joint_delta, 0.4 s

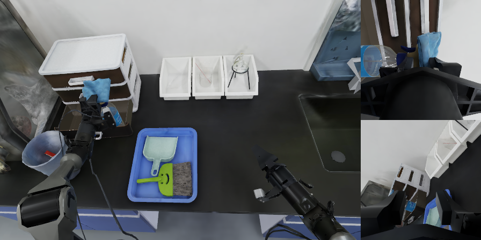R joints 7 70 -20 -34 -46 -91, 317 -170 232, 86 51 -7, 16 -39 -91, 44. L joints 17 103 -60 20 -35 73, 513 409 246, 99 10 -7, 7 1 100, 28. Camera -8 -4 852, 58 11 -81, 7 -99 -9

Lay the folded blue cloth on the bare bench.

R500500500500500500501 L500494498501504498472
